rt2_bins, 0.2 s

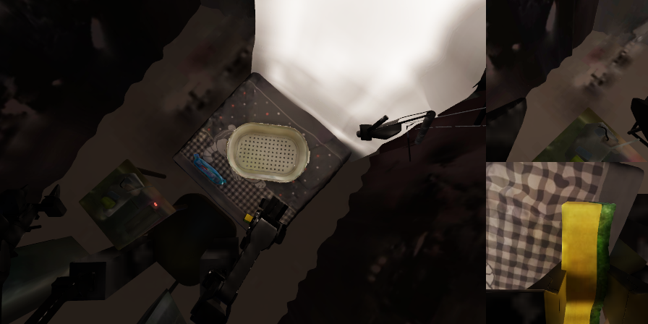R 208 -406 81, 0 0 -100, -88 47 0, 19. L 347 244 272, 76 -2 -65, -2 -100 0, 86. Camera 308 -357 1119, 12 0 -99, -3 -100 0

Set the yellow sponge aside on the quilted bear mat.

0 128 128 119 128 128 128 216 128 128 128 128 128 128 0
